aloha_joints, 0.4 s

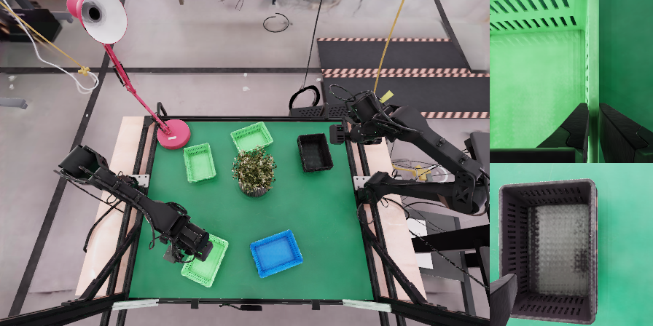R joints -47 57 58 -68 3 38, 160 -325 190, 31 23 -92, 10 -97 -21, 78. L joints -30 95 53 -33 18 81, -214 206 60, -40 -7 -92, 36 91 -22, 5. Camera -251 7 922, 40 2 -92, 1 -100 -1
[-0.528, 1.660, 0.930, -0.576, 0.315, 1.413, 0.07, -0.827, 0.988, 1.007, -1.194, 0.044, 0.666, 0.99]

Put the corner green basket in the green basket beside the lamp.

[-0.528, 1.577, 1.075, -0.805, 0.311, 1.411, 0.00, -0.827, 0.988, 1.007, -1.194, 0.044, 0.666, 1.00]
